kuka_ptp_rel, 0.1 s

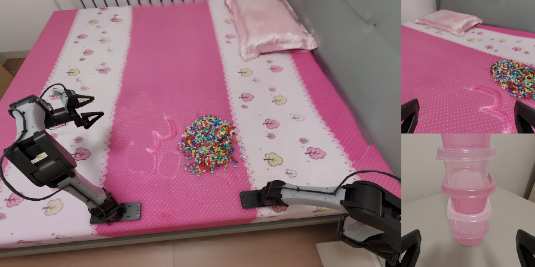R joints -123 130 47 76 -1 0, -285 -747 127, -54 -84 -11, -84 54 0, 97. L joints 32 99 88 -80 76 91, 353 340 337, 52 -82 -24, -85 -53 0, 97. Camera -183 -38 919, 53 -3 -85, -9 -100 -2

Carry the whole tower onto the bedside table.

R: PTP_REL {A1 0.02, A2 -5.27, A3 -1.04, A4 -4.25, A5 0.02, A6 0.00}
R: GRIP(98.2)
L: GRIP(98.2)
